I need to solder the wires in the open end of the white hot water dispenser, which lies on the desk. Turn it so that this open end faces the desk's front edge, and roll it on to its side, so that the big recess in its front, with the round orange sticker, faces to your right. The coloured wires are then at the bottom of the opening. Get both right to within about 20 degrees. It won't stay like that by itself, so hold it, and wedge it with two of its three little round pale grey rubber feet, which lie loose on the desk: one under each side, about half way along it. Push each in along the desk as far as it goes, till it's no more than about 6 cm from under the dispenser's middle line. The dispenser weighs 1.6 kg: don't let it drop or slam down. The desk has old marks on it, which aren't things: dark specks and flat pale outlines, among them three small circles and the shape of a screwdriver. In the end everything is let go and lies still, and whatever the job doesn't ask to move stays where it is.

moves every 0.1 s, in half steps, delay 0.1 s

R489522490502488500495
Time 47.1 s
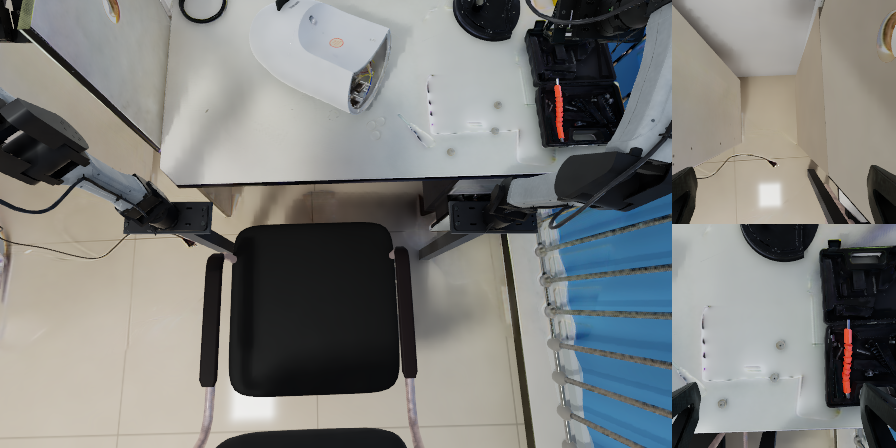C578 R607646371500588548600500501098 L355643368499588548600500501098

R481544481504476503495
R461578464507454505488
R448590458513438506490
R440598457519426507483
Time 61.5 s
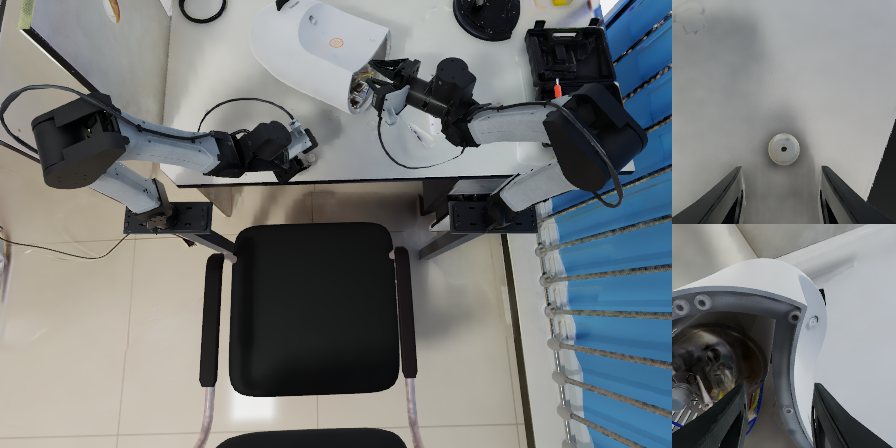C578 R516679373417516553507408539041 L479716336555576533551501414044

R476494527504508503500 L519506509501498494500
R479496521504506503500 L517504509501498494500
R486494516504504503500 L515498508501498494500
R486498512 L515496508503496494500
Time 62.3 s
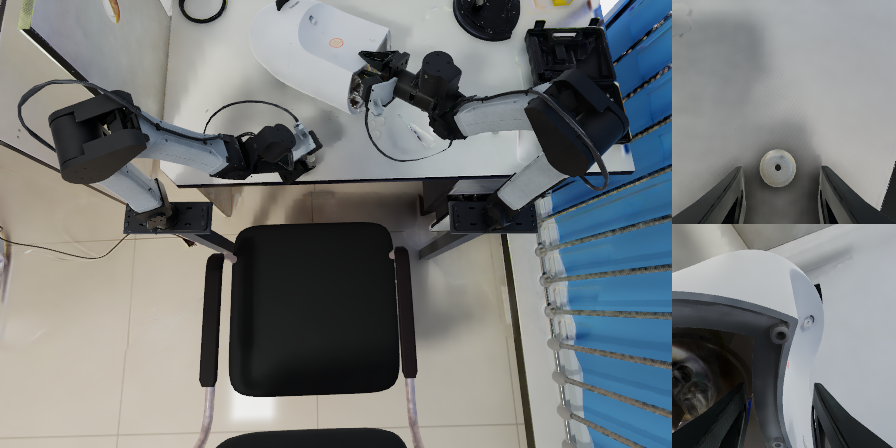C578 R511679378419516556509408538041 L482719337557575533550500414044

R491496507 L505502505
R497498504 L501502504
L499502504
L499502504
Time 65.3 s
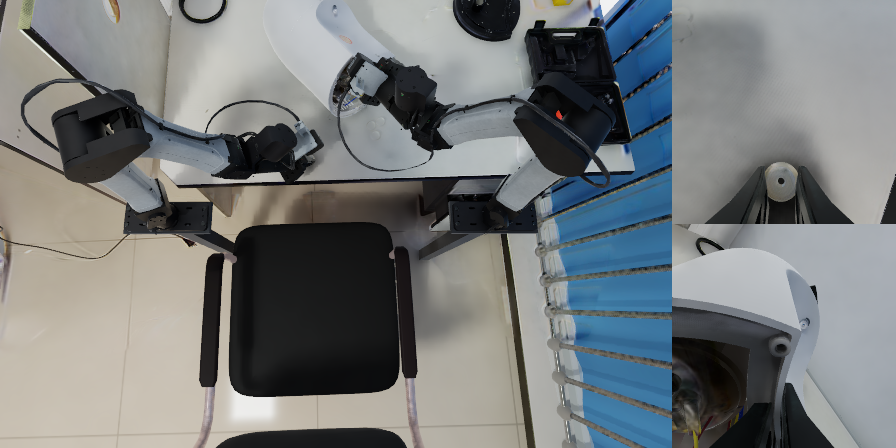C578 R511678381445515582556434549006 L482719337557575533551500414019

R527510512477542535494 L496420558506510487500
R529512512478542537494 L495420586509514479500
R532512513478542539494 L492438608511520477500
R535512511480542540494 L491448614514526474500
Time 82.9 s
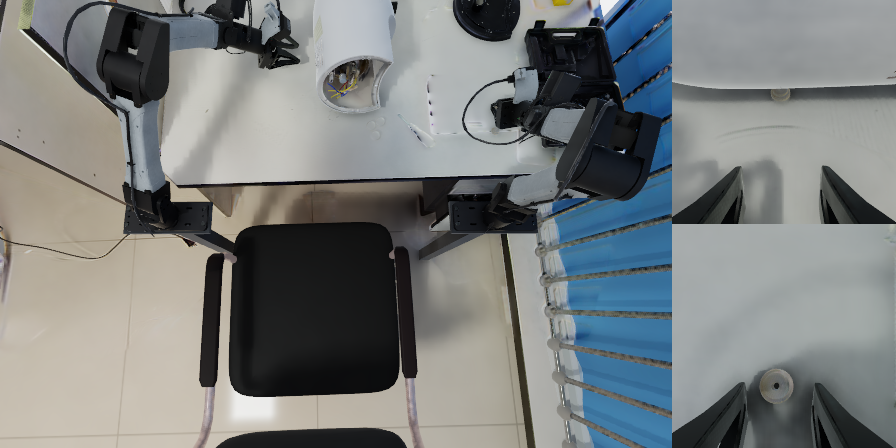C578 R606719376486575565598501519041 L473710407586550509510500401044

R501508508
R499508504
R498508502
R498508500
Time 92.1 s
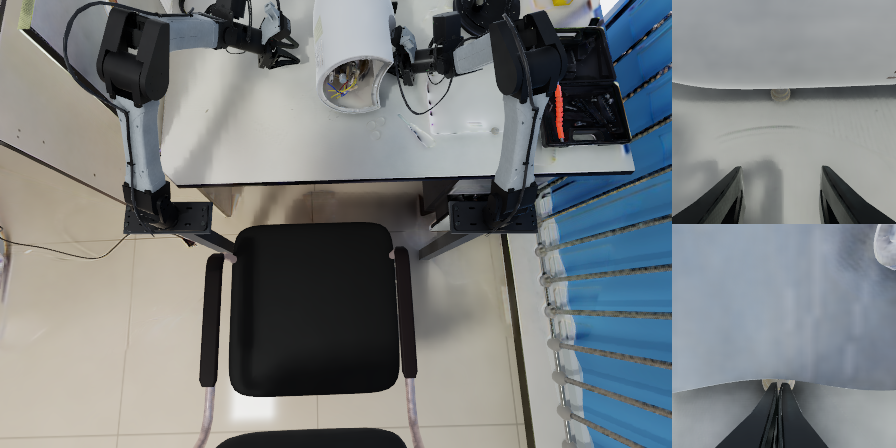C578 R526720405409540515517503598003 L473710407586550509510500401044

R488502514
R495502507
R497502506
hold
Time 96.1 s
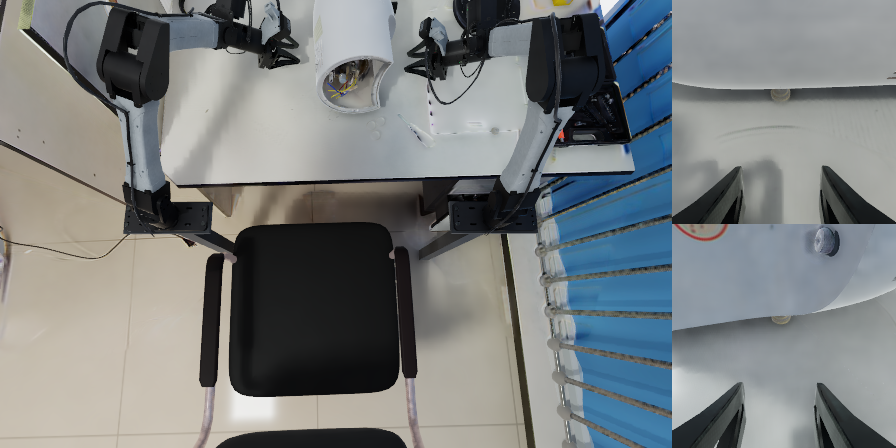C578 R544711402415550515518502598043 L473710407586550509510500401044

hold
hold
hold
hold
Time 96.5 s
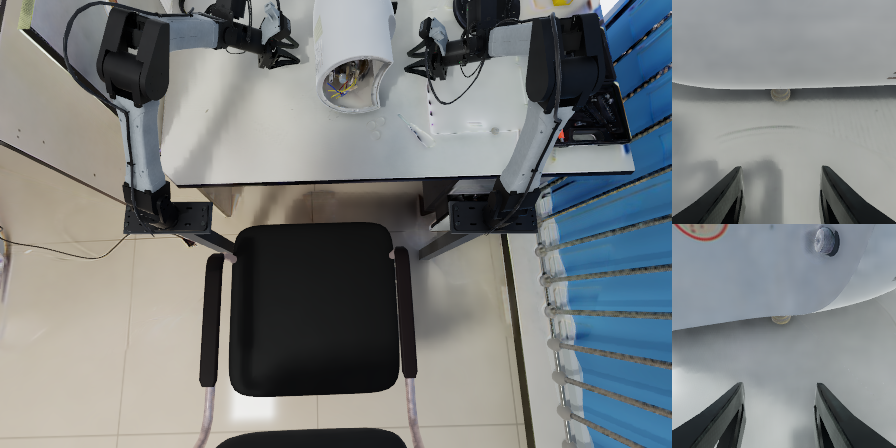C578 R544711402415550515518502598043 L473710407586550509510500401044

hold
hold
hold
hold
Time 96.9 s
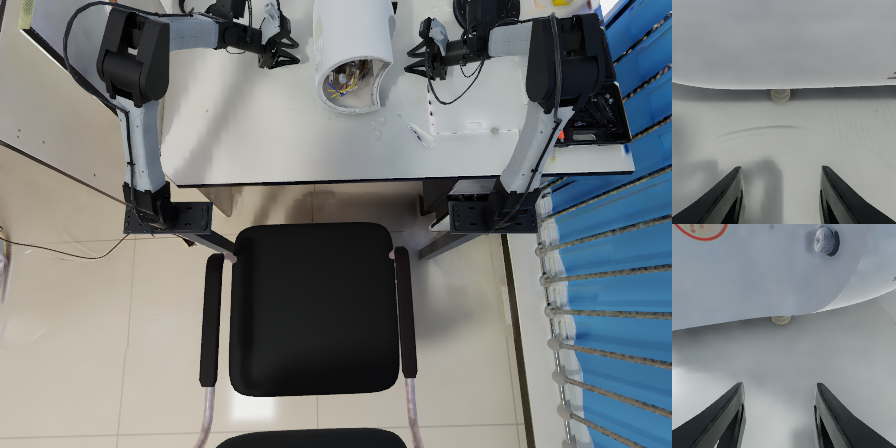C578 R544711402415550515518502598043 L473710407586550509510500401044

hold
hold
hold
hold
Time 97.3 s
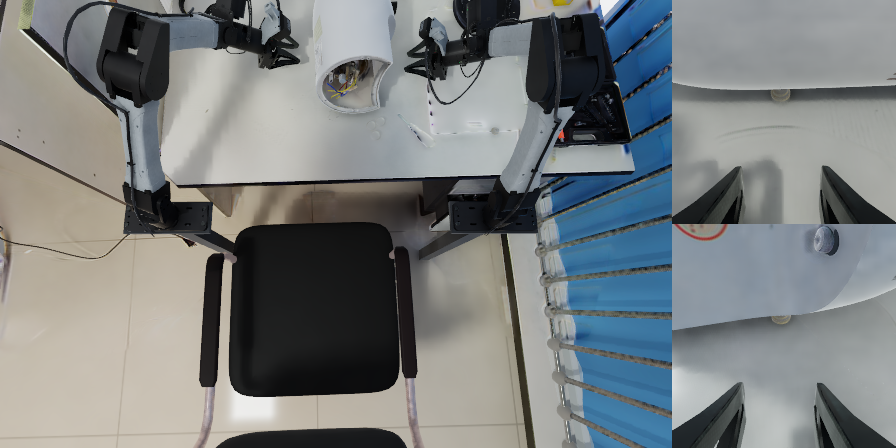C578 R544711402415550515518502598043 L473710407586550509510500401044

done
